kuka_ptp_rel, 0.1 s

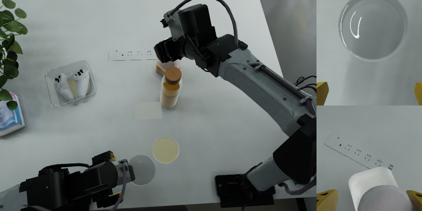R joints 29 104 87 -27 1 -1, 446 -67 200, 64 34 -69, 48 -88 1, 70. L joints -75 49 27 -45 0 0, 50 123 64, 11 -39 -91, -97 -25 -1, 93. Camera 47 5 719, 34 -4 -94, -5 -100 3

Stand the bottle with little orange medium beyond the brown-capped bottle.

R: GRIP(70.4)
L: PTP_REL {A1 -0.03, A2 1.73, A3 0.37, A4 0.51, A5 0.08, A6 -0.07}
L: GRIP(93.7)
